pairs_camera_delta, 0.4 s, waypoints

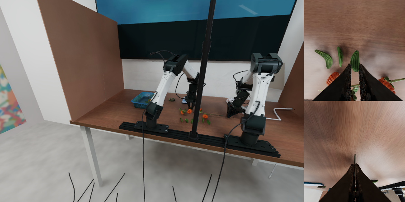R 553 107 887, -31 86 41, -16 37 -91, 1. L 303 57 969, 1 92 38, 98 7 -21, 18. Camera 459, 0 -92 -38

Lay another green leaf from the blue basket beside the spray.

R: position x=+1 y=+0 z=-1 rotation rx=-0.1 ry=+0.1 rz=+0.1 grip=-1 | L: position x=-2 y=+16 z=+5 rotation rx=-1.0 ry=-1.6 rz=+0.9 grip=+11
